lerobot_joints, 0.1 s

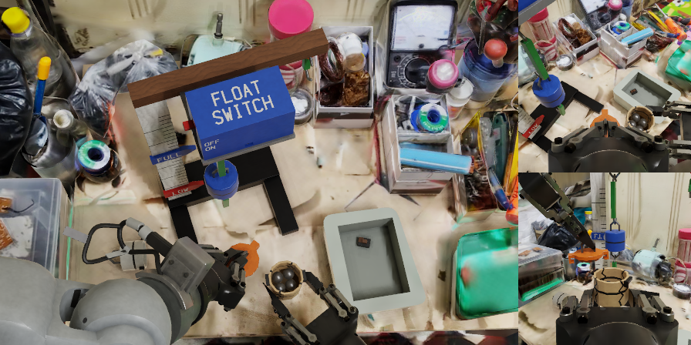R joints -72 33 -25 113 27 18 21, 330 -71 183, 78 57 -25, 59 -81 -3, 46. L joints -22 -50 87 -130 -106 14 -53, 352 -19 241, 44 -39 -81, -66 -75 0, 4. Camera 121 -30 1148, 36 -2 -93, -4 -100 0
{"right_j1.pos": -72.3, "right_j2.pos": 32.9, "right_j3.pos": -25.1, "right_j4.pos": 113.2, "right_j5.pos": 26.7, "right_j6.pos": 17.7, "right_j7.pos": 21.3, "right_grip.pos": 48, "left_j1.pos": -22.2, "left_j2.pos": -49.6, "left_j3.pos": 87.4, "left_j4.pos": -130.1, "left_j5.pos": -106.4, "left_j6.pos": 13.6, "left_j7.pos": -53.1, "left_grip.pos": 4}

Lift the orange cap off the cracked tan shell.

{"right_j1.pos": -74.6, "right_j2.pos": 31.6, "right_j3.pos": -22.8, "right_j4.pos": 113.4, "right_j5.pos": 26.7, "right_j6.pos": 18.4, "right_j7.pos": 20.0, "right_grip.pos": 0, "left_j1.pos": -21.1, "left_j2.pos": -49.8, "left_j3.pos": 89.8, "left_j4.pos": -126.4, "left_j5.pos": -101.6, "left_j6.pos": 14.9, "left_j7.pos": -47.2, "left_grip.pos": 0}
